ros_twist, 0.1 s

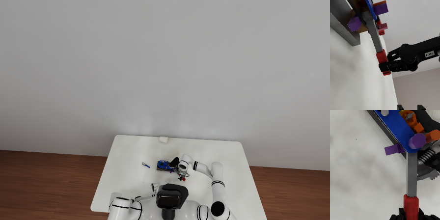R 275 -115 71, -6 -6 -100, 74 -68 0, 22. L 169 -81 105, 26 -94 -21, -19 -26 95, 30. Camera -51 22 1338, 66 3 -75, 4 -100 0

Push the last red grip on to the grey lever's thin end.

right_twist: {linear: {x: 0.000, y: 0.000, z: 0.000}, angular: {x: 0.00, y: 0.00, z: 0.00}}
right_gripper: {position: 0.000}
left_twist: {linear: {x: 0.000, y: 0.000, z: 0.000}, angular: {x: 0.00, y: 0.00, z: 0.00}}
left_gripper: {position: 0.030}
